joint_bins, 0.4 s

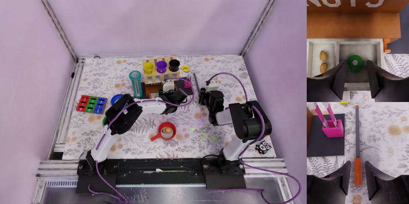R joints 8 97 25 52 2 3, 399 -253 63, 93 10 -35, 9 -100 -3, 29. L joints -54 129 86 -12 -46 -46, 389 -43 34, 82 9 -56, 13 -99 2, 38. Camera -180 15 967, 50 2 -86, 0 -100 -2

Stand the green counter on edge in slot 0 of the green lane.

128 128 128 128 128 128 87 128 129 128 128 127 127 0
